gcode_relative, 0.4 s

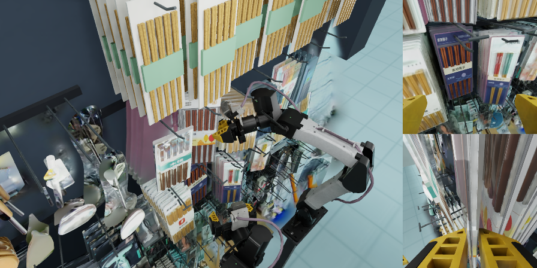R 326 -38 1188, 53 80 -27, 83 -56 -2, 9. L 165 47 1002, 90 -40 -18, -40 -92 0, 94. Camera -123 422 1876, 51 -45 -73, -66 -75 0

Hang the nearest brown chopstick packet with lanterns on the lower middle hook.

T1 G91 G1 X-8.8 Y-0.2 Z2.6 A0.0 B-0.1 C0.3 S0.0
